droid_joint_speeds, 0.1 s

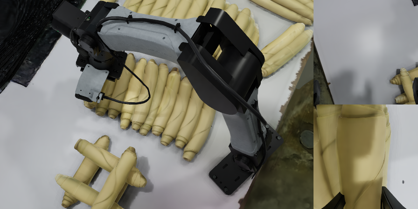R joints 17 114 85 -52 -3 -105, 389 -101 49, 14 9 -99, 83 53 17, 36. L joints 13 78 98 -84 6 10, 276 277 296, 45 0 -89, 3 -100 2, 98. Camera 61 9 796, 22 -20 -95, -66 -75 0

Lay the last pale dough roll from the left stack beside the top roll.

[0.07, -0.13, 0.39, -0.49, -0.01, 0.19, 0.65, 0.00, 0.00, 0.00, 0.00, 0.00, 0.00, 0.00]
